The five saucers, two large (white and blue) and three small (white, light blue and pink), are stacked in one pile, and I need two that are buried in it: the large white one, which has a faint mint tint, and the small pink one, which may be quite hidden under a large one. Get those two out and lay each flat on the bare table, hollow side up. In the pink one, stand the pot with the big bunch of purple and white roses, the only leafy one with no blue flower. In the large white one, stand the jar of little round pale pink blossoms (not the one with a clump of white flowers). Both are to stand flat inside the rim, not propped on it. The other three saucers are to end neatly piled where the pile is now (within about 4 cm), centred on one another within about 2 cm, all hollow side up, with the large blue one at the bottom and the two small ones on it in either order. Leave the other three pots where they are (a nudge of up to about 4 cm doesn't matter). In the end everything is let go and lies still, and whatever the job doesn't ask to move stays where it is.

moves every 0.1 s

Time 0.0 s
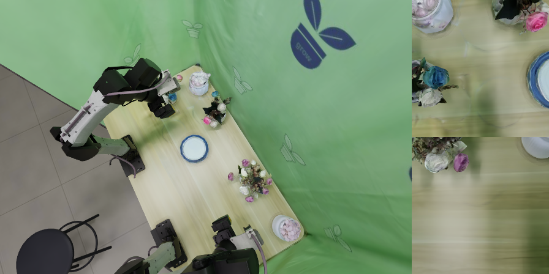C576 R528684213541588524548501412094 L466684333541589522544502410094

R496507511500497501460
R493514522500494503460
R489520532501492504460
R489519536502491503474
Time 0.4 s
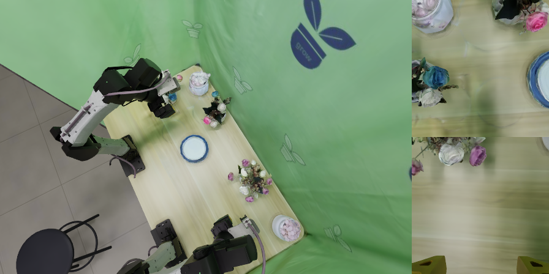C576 R525690220535590526555503416037 L466684333541589522544502410094

R488520536502492504486
R488520536501492504500
R489521536501492504500
R490523537501492505500
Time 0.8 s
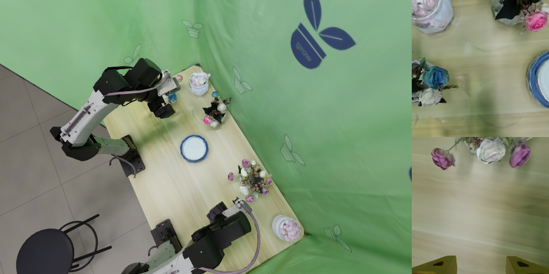C576 R521696232528591531564506423029 L466684333541589522544502410094

R494516525501495504500
R493516525501495504500
R491517530502494504500
R488522538502491505500
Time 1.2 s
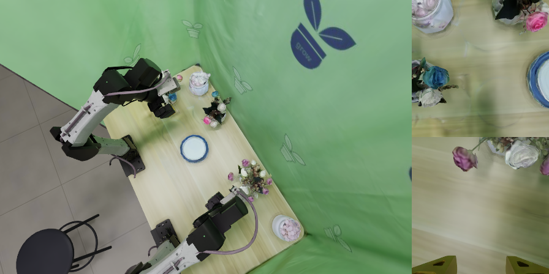C576 R519702241522592532569508429029 L466684333541589522544502410094

R491517527501494505500
R490516527502494505500
R489516532502493505500
R485522539502490506500
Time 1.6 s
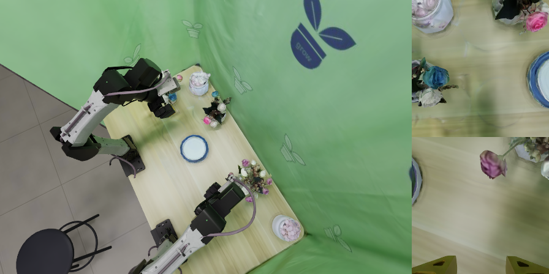C576 R517708250516593534575511435029 L466684333541589522544502410094

R484525540502490507500
R484525539502490507500
R484523540502490507500
R487516528502493506500
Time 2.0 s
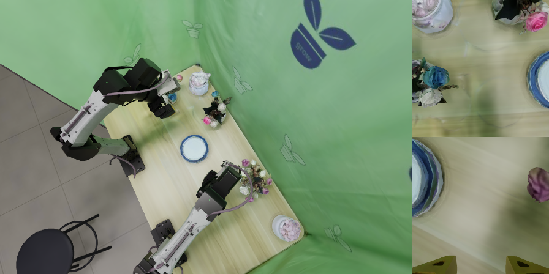C576 R513716261507593535581516443029 L466684333541589522544502410094

R487516528502493506500
R488515533503492505500
R485520540503490506500
R489513531503492505500
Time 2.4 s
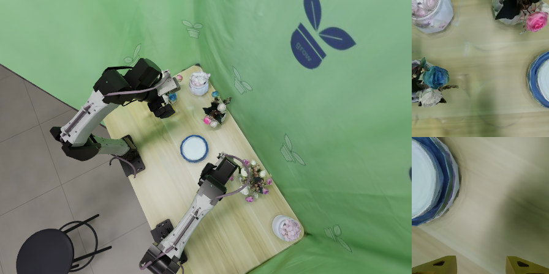C576 R510724269498594534584520449029 L466684333541589522544502410094

R490507532504492504500
R491503534506492503500
R491505538506491503500
R490506533505492503500
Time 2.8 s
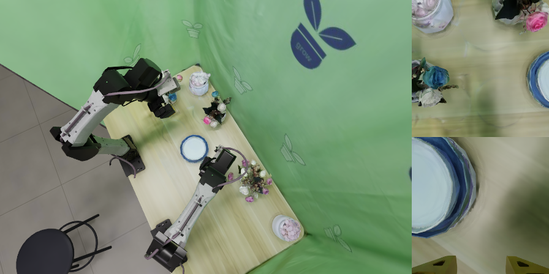C576 R507729276492594534586524454029 L466684333541589522544502410094

R493501528505493502500
R494498525505494501500
R496496523505494501500
R496497522505494501500
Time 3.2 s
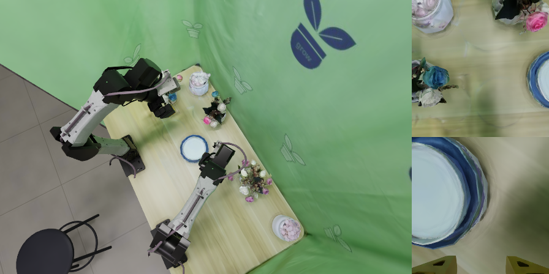C576 R506732281488594533587526458029 L466684333541589522544502410094

R496497521505495501500
R496497520505495501500
R496497520505495501500
R496497521505495501500
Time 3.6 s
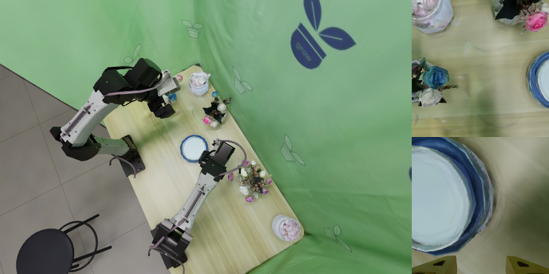C576 R505733283486593533587527460029 L466684333541589522544502410094

R496496519505495500500
R497494516505496500500
R498493514505497500500
R499492514505497500500
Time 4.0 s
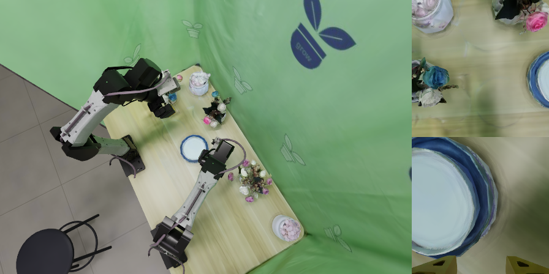C576 R504734284485593533588528461029 L466684333541589522544502410094

R499493513505497500500
R499493513505498500500
R498495509504498500500
R498497506
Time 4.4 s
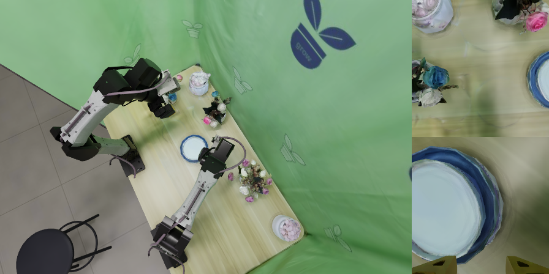C576 R504733287485592536589529464029 L466684333541589522544502410094

R499498503
hold
hold
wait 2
R498510504
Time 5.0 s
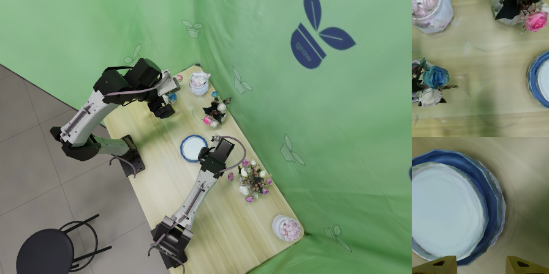C576 R504732288485591538589529465029 L466684333541589522544502410094

R496520507500499500500
R492529507498498500500
R490535501495499502500
R490531496494500502500
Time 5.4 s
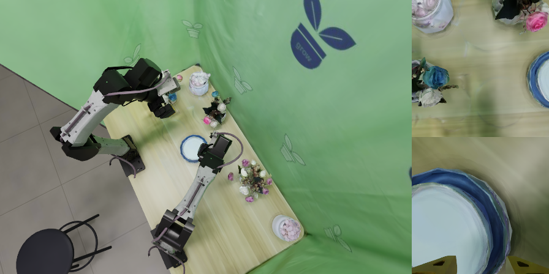C576 R503738294485590540591529469029 L466684333541589522544502410094

R493528494495501502500
R495524495496501502500
R495524494495502502500
R494521492495502502500
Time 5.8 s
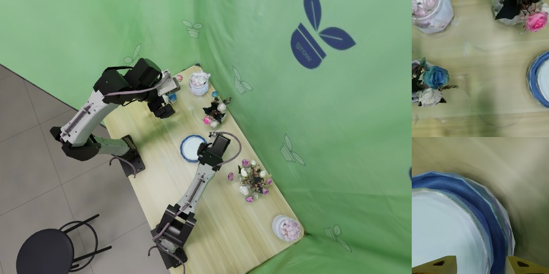C576 R503742295485590540591529470029 L466684333541589522544502410094

R494519492495502502500
R495518492495502502500
R496520493495502502500
R496521493495502502500
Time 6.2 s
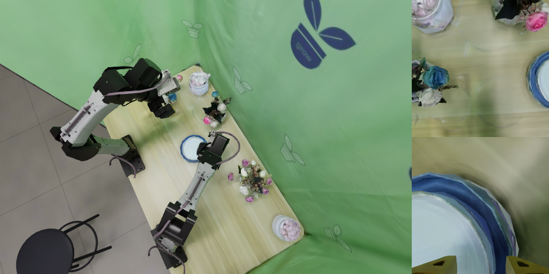C576 R502744296484590540591529470029 L466684333541589522544502410094

R495520492495503501500
R495517491495503502500
R496514489495503501500
R498513489495503501500
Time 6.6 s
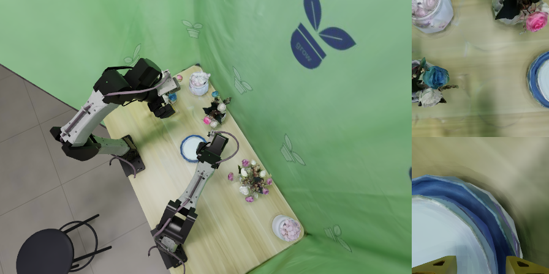C576 R501746297484590540591529470029 L466684333541589522544502410094

R498512489495502501500
R498512489495502501500
R498512489495502501500
R499510491496502501500
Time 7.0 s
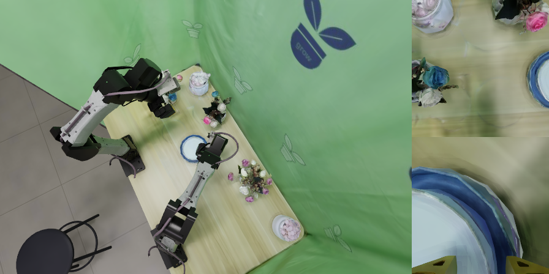C576 R501748295484591538590529468029 L466684333541589522544502410094

R500506494497502500500
R500503497
R500502498
R500502498
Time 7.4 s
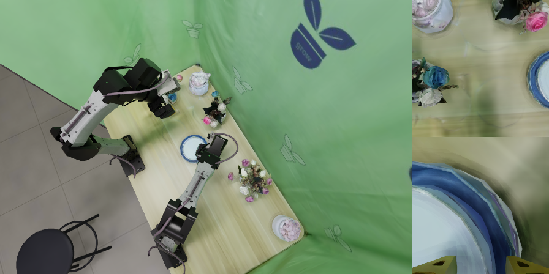C576 R501748295484591537590529467029 L466684333541589522544502410094

R500501498
R500501498
R500501498
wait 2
R500501499500500500471
R500501499500500500471
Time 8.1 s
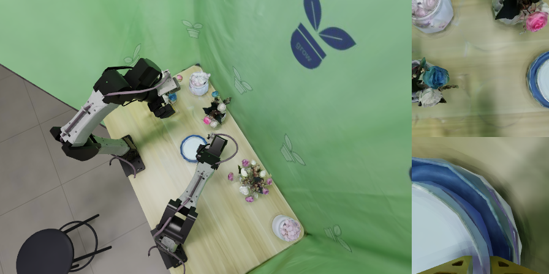C576 R500749294483591537589530467008 L466684333541589522544502410094

R501499501500500500491
R504502499499500498494
R505502499499500497495
R505502499499500497495
R505502499
R504502499
R504502499
R504502499
R505497502499500499495
R506491505500500500495
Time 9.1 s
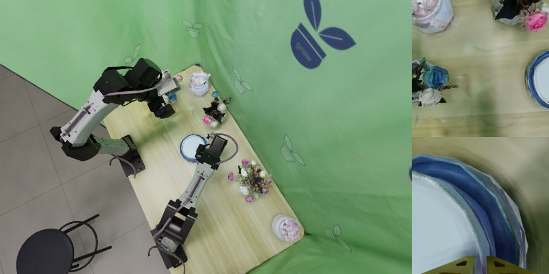C576 R499748295481591538589532467005 L466684333541589522544502410094

R505479504
R503468502
R495469492503499500495
R488469484506497499495
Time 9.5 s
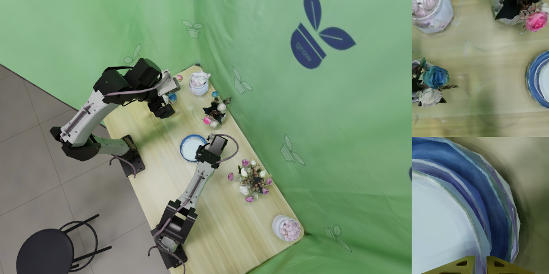C576 R499747290482594530589529464005 L466684333541589522544502410094

R482467480509496500496
R479470477510495500496 L502508496499500499460
R477477477510494501496 L504517492497499499460
R475484476509493501496 L504520489496499498460
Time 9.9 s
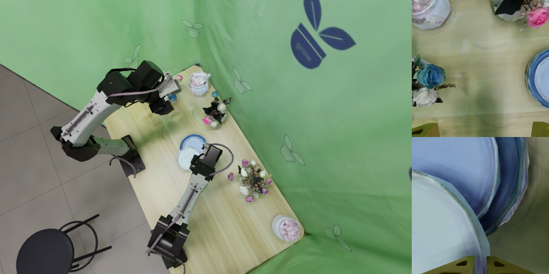C576 R493745279482594530590528466005 L466688333539590521545501411049

R473486476509493501496 L506524484496498497474
R473486476509493502496 L507528481495498495485
R473486476509493502496 L507532478493497495500
R476490481509494502496 L508533478492497495500
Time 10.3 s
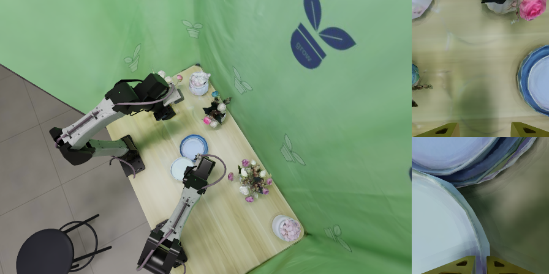C576 R486746267481594529591528470005 L468700328541590518547496412030

R478493486509494502496 L509534477492497495500
R480495489509494502496 L509534477491497495500
R484496495509495503496 L509534476491497495500
R488496500509496503496 L509534477491497495500
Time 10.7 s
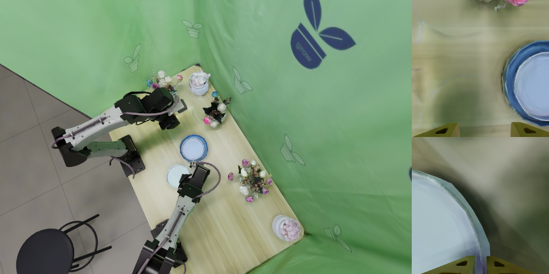C576 R482750260481594529592527472005 L471713322543589513548489413030

R490497504509496503496 L509534476491497495500
R491497506508497503496 L508533477491497496500
R492496508508497503496 L508529478491497496500
R492495510508497503496 L507524481492497496500
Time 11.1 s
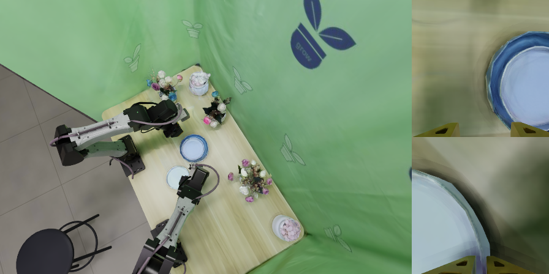C576 R481754259481594530592527473005 L473726316545589507550482416030

R492496509508497503496 L506519484493497496500
R492495509507497504496 L505512487495498497500
R493497507506497504496 L505509489495499497500
R493499506505497504496 L505507490496500497500
